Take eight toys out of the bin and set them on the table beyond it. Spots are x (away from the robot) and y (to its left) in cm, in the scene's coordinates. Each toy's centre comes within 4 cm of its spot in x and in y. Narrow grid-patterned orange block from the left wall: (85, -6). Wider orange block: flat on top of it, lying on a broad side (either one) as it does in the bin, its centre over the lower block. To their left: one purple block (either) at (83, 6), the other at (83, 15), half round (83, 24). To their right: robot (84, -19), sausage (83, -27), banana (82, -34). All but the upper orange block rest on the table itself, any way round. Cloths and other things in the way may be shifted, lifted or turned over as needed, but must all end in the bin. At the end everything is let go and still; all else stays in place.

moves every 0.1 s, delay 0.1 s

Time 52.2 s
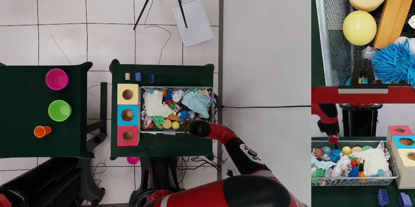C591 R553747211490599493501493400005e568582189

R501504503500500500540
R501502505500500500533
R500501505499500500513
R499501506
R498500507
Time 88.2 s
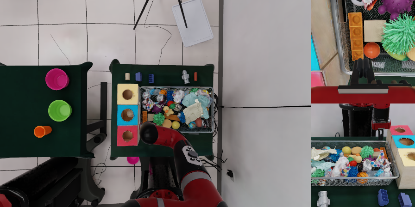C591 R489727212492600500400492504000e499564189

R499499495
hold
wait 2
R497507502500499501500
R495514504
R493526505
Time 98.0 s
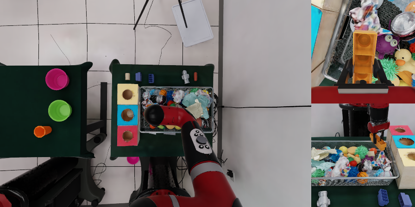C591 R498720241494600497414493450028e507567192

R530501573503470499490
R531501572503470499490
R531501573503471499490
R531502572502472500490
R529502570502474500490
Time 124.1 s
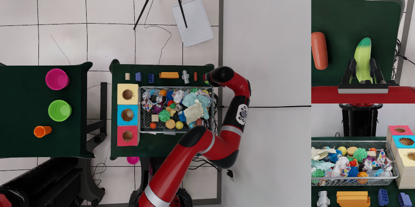C591 R597754295503599511400503499020e550644209

R496504501e496509500
R496502501499500500516
R497502500499500500516
R496502501500499500513e500501500
R497500501
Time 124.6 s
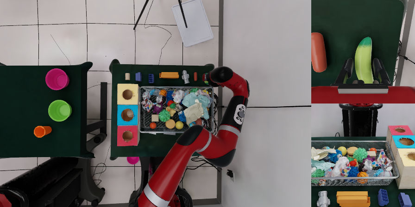C591 R597756295503599510400504499034e549647209

R497499501
R498499501
R498499501
hold
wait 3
R499492501
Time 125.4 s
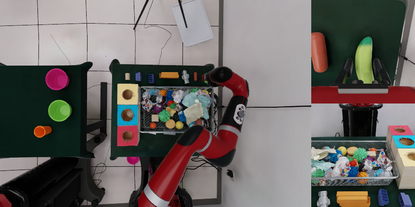C591 R596755295503599510400503498034e549644210

R499486500
R501474500
R502467499
R505459495500501500513
R506456491500501500513
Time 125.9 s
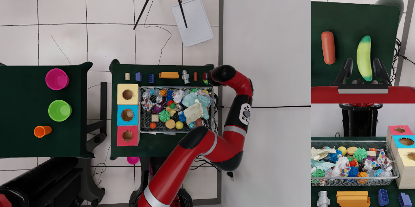C591 R595742295502599510400502498042e550628209

R508450487500500499508
R508446486
R507450487
R506458489
R505472491
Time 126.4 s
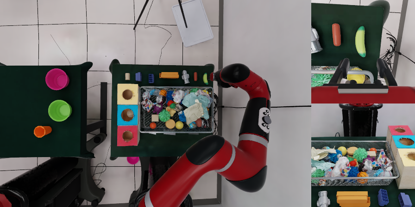C591 R598721290503599511400503498046e552608207

R503481494
R502491496
R502497498
R502500498
R502501498
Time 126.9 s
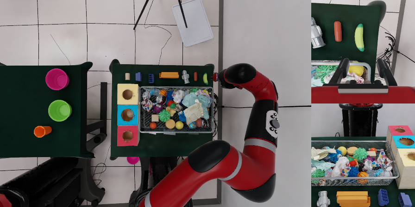C591 R598716288503599511400503498046e551602205

R501501499
hold
hold
hold
hold
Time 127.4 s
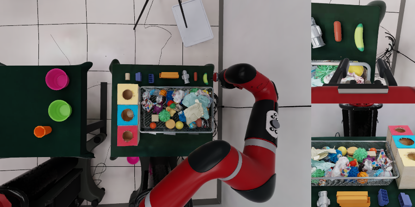C591 R598717288503599511400503498046e551602205

hold
hold
hold
hold
hold
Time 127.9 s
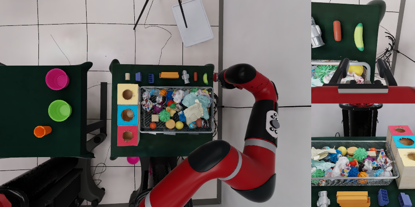C591 R598717288503599510400503498046e551602205

done
